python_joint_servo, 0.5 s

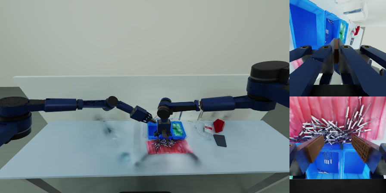R joints -5 76 -73 -90 -73 73, 454 -127 44, 0 -4 -100, 0 100 -4, 57. L joints 11 66 -67 39 -28 152, 518 -65 160, 12 -77 -63, 10 -62 78, 0. Torso joints 30. Base. Camera 18 1 696, 84 0 -54, 0 -100 0
right.servo_j([-0.081, 1.322, -1.278, -1.565, -1.273, 1.267])
right.gripper.move(0.057)
left.servo_j([0.194, 1.146, -1.161, 0.685, -0.486, 2.656])
left.gripper.move(0.000)
torso.move(0.030)
base.move(0.000, 0.000, 0.000)

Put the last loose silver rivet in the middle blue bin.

right.servo_j([-0.091, 1.328, -1.270, -1.573, -1.268, 1.267])
right.gripper.move(0.056)
